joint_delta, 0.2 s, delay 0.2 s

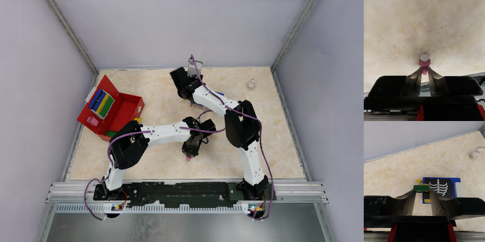R joints 38 125 105 -24 48 37, 503 -60 136, 82 -30 -49, -34 -94 -1, 38. L joints -62 120 86 -53 -5 -39, 171 -34 14, 9 -4 -100, -39 -92 0, 16. Camera -107 -19 862, 48 3 -88, 0 -100 -3

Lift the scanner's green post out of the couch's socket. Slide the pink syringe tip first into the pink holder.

R496452452552465452462 L508336417437467512484
